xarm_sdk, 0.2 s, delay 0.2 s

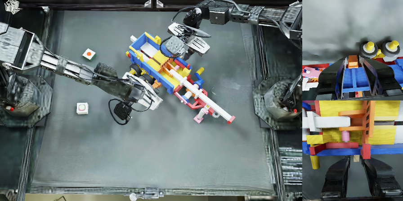R 146 -100 92, -23 20 -95, 66 75 0, 20. L 33 1 66, 37 -32 -87, 66 75 1, 27. Camera -362 5 993, 35 0 -93, 1 -100 0
right.set_servo_cartesian([146.4, -100.0, 91.9, -179.9, -18.1, 138.6])
right.set_gripper_position(279)
left.set_servo_cartesian([33.5, 0.9, 66.5, 179.7, 29.1, 138.6])
left.set_gripper_position(390)

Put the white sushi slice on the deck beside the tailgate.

right.set_servo_cartesian([149.2, -103.6, 108.2, -180.3, -18.1, 138.6])
right.set_gripper_position(276)
left.set_servo_cartesian([28.3, 7.1, 82.3, 179.5, 29.3, 138.4])
left.set_gripper_position(385)
